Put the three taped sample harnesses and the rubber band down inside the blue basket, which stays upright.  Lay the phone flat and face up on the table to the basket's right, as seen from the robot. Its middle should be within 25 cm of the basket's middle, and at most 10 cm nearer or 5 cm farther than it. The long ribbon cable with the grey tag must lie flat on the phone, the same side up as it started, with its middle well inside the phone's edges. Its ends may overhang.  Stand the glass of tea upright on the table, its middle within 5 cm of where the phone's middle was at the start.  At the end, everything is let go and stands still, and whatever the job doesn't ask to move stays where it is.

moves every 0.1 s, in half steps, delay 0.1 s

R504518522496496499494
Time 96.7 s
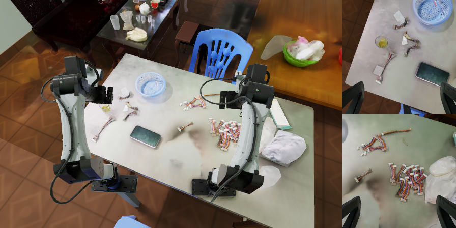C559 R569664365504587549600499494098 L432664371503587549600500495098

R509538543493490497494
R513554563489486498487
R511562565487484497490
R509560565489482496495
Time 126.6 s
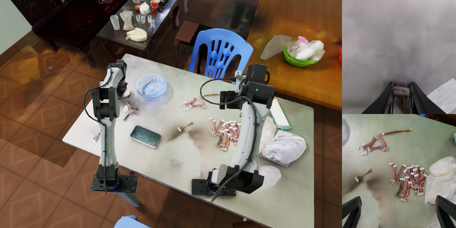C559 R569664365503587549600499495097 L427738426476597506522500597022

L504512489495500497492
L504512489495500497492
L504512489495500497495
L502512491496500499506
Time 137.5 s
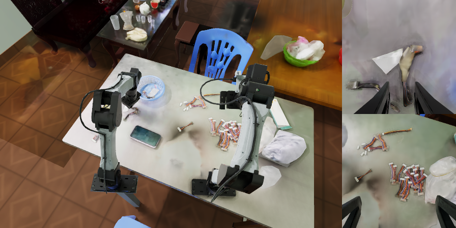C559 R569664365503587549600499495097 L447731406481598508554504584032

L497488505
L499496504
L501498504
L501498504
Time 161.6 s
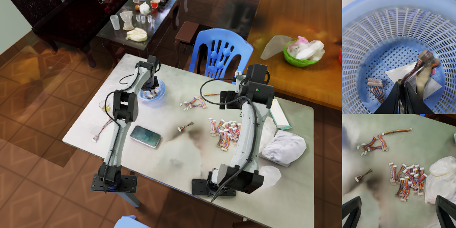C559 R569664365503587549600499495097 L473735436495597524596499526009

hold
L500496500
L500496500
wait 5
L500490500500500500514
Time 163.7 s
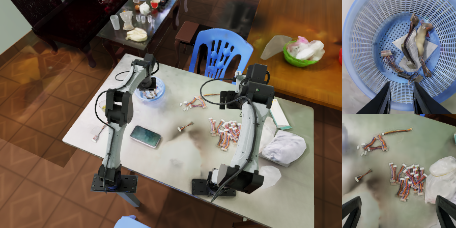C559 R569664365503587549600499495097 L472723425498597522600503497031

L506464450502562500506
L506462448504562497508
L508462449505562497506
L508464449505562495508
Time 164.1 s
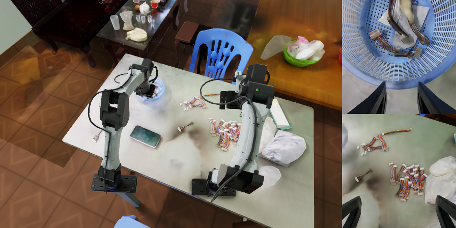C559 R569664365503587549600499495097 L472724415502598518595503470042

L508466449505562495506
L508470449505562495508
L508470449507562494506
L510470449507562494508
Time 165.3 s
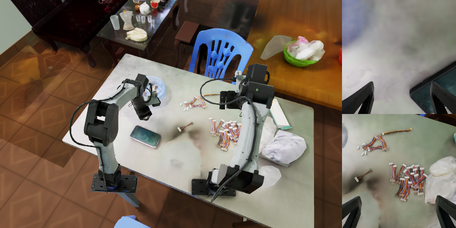C559 R569664365503587549600499495097 L470724386511599506542501409074

L513480442503562493506
L513480442503562493508
L513482444503564493506
L512484440503564493508
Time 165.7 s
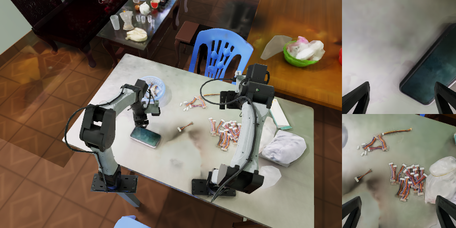C559 R569664365503587549600499495097 L470725376512599501515500401085

L510486441503562493506
L511488445501560494508
L510488451501554494506
L510490461503546493500
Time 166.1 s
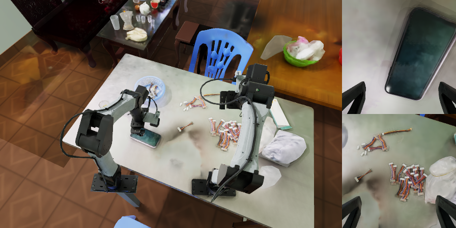C559 R569664365503587549600499495097 L470726367511599497487498401096

L510492469503538493500
L510494478502530491500
L511496483502526491500
L511496485503522493500
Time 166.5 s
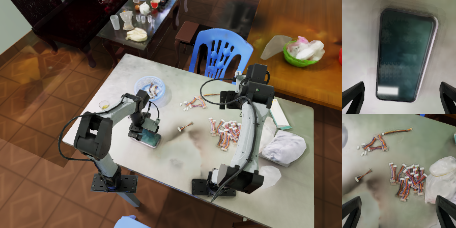C559 R569664365503587549600499495097 L469728361509599493471496404097

L514494489504522491500
L512494491504520491500
L511492494504518491500
L512488498504514491500
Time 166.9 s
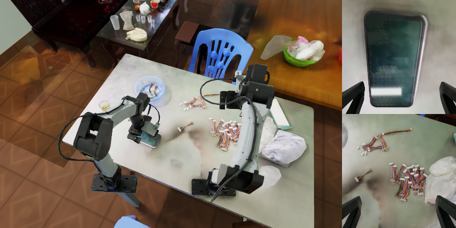C559 R569664365503587549600499495097 L469730358509599491464495407097

L513484501504510491500
L513484503504508491500
L513484503504506491500
L513484503504506491500
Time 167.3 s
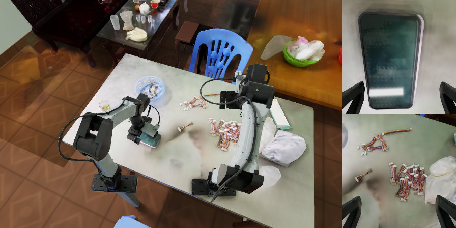C559 R569664365503587549600499495097 L469730358509599491461495408097

L513484503505504493500
L511490502503504495500
L507494503
L503496504
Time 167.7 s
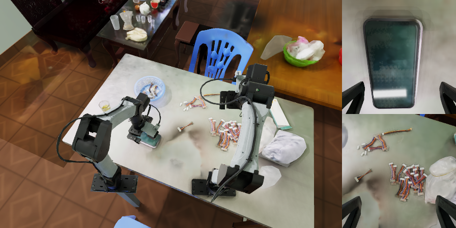C559 R569664365503587549600499495097 L470729358511599492459498409097

L503496504
L501496504
L501496504
L501496504
L501496504
L501496504
L501498504
hold
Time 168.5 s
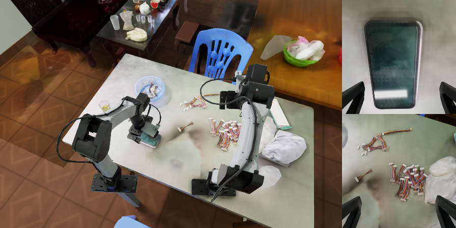C559 R569664365503587549600499495097 L471728358512599493458498409097

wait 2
L506520509
L511538516
L508554511496502501500
L499566496491500504500
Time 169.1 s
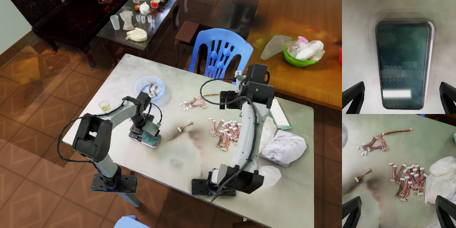C559 R569664365503587549600499495097 L473729361513599497458503409097

L493560485489500504500
L489554476487500505500
L488544474487500505500
L488536474487500505500
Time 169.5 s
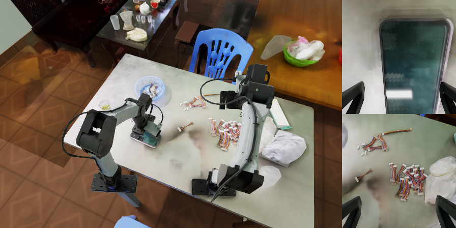C559 R569664365503587549600499495097 L474734363514599498458504410097

L489532476489500504500
L489532476489500504500
L489532476489500504500
L489530476489500504500
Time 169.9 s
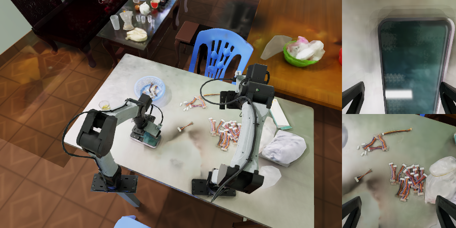C559 R569664365503587549600499495097 L474735363514599498458504410097

L489528478489500504500
L489528478489500504500
L489528478489500504500
L489528478489500504500
L489528478489500504494
L489528478489500504494
L492526479489500504489
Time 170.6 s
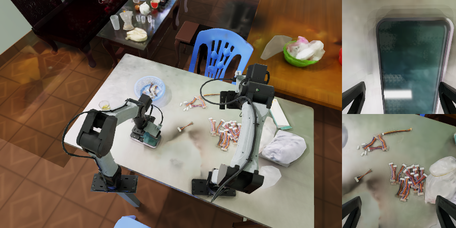C559 R569664365503587549600499495097 L473735363513599497457503410093

L492526481491500504489
L493526485493500504489
L496524489495500503489
L496524491494500501490
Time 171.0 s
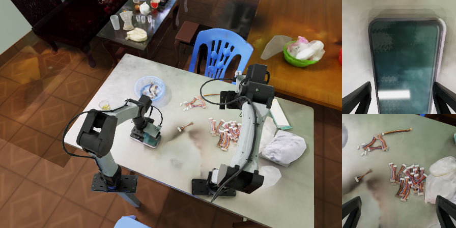C559 R569664365503587549600499495097 L473735361512599494457500410077

L496524493496500501494
L497524495
L497524495
L497524495
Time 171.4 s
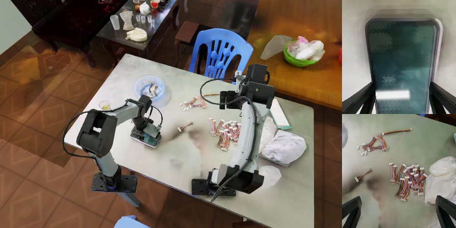C559 R569664365503587549600499495097 L473735361512599494457500410070

L497524495
L497508495
L497494495
L497468495
L498440498
L502444508
L509456523511500496500
L506474517507500496500
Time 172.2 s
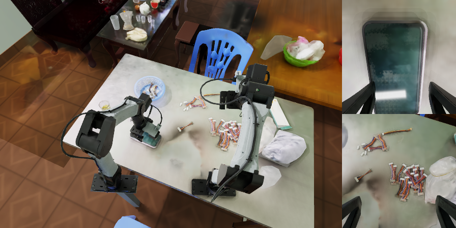C559 R569664365503587549600499495097 L472731359511599490457496410069

L504480509
L504480511506500499500
L504482511505500497500
L504484509
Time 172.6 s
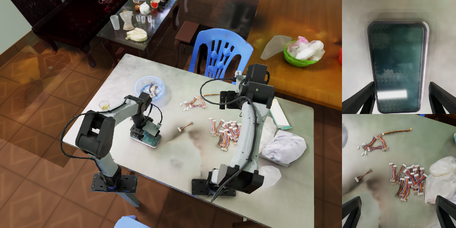C559 R569664365503587549600499495097 L472730360511599491457497410069

L501488506
L501492504
hold
hold
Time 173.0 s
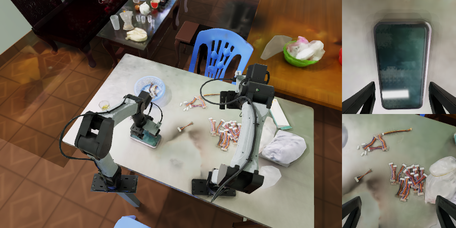C559 R569664365503587549600499495097 L473728361512599493457499410069

hold
L500500500500500500529
L500500500500500500529
L500498500500500500514
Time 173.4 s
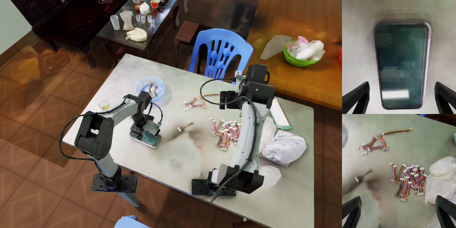C559 R569664365503587549600499495097 L473728361512599493457499410091

hold
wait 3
L498522498
L497544496
L496558491
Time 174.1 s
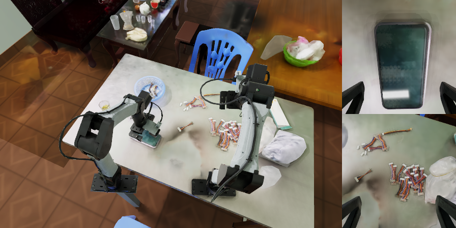C559 R569664365503587549600499495097 L473728361513599494457500410098

L492568479493498504500
L490562480491498504500
L489556478487498507500
L489544478489500506500
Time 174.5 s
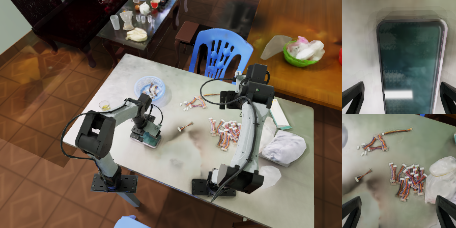C559 R569664365503587549600499495097 L473734362514599497457504410098

L490536480489500506500
L490532480491498504500
L490530480491498504500
L490530480491498504500
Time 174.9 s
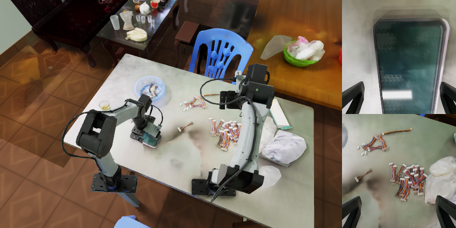C559 R569664365503587549600499495097 L473735362514599497457503410098

L492528481491500504495
L493524485491500504495
L496514491
L497506495
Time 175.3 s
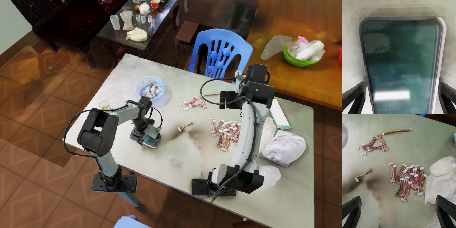C559 R569664365503587549600499495097 L472738360512599493457499410093

L500502498
hold
L500502498500500500494
L500502498500500500494
L500502498500500502489
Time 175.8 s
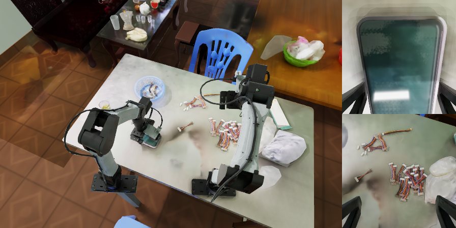C559 R569664365503587549600499495097 L472738360512599493457499410089

L497502496498500502489
L497502496498498502489
L498500498500498502489
L498502498500498500494
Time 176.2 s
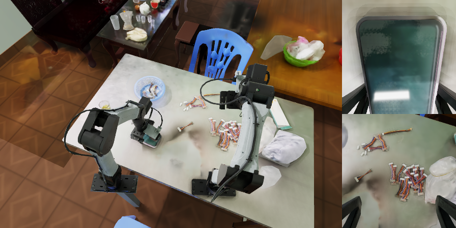C559 R569664365503587549600499495097 L473738360512599493457499410082

L496502499500498502494
L495486497498498502494
L497472496498498500504
L498446500
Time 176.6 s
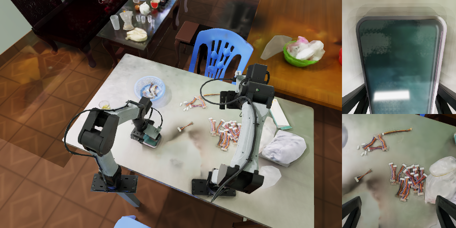C559 R569664365503587549600499495097 L472738360512599492457498410082

L502420508
L512424526513500495500
L520436545523500491500
L516456538519500492500
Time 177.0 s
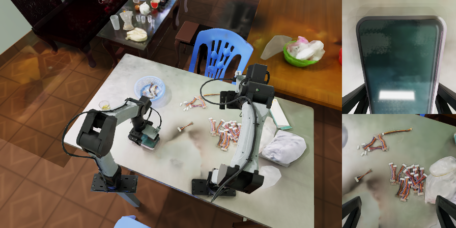C559 R569664365503587549600499495097 L471733356509599486457491410082

L510464531515500495500
L510464529515500495500
L509468525513500495500
L507480515507500496500
